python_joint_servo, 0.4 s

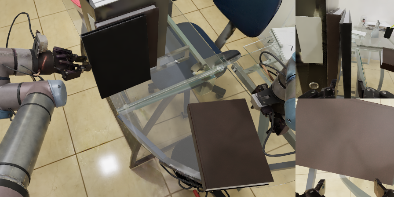R joints 50 -92 122 -121 -89 -305, 412 -476 125, 0 0 -100, 100 -8 0, 87. L joints 74 -40 64 -144 -145 -130, 787 -15 195, 4 -86 -50, -99 -10 8, 41. Camera 204 -3 871, 48 -19 -86, -38 -92 -1
right.servo_j([0.874, -1.600, 2.135, -2.105, -1.559, -5.322])
right.gripper.move(0.087)
left.servo_j([1.283, -0.695, 1.123, -2.522, -2.534, -2.268])
left.gripper.move(0.041)

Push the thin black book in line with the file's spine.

left.servo_j([1.300, -0.678, 1.147, -2.527, -2.548, -2.234])
left.gripper.move(0.001)
